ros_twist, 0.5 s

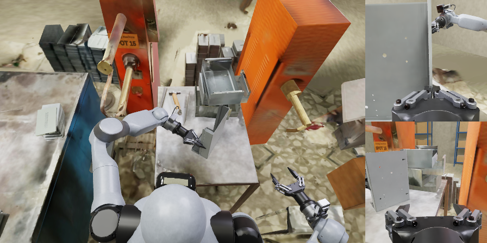R 298 -453 216, 90 35 -26, 36 -93 0, 90. L 438 -117 140, -47 -85 -24, -88 48 0, 3. Camera -100 -20 1181, 56 2 -83, 5 -100 1

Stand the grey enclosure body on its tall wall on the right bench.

right_twist: {linear: {x: 0.000, y: 0.000, z: 0.000}, angular: {x: 0.00, y: 0.00, z: 0.00}}
right_gripper: {position: 0.090}
left_twist: {linear: {x: 0.001, y: -0.002, z: -0.014}, angular: {x: 0.00, y: 0.00, z: 0.00}}
left_gripper: {position: 0.035}
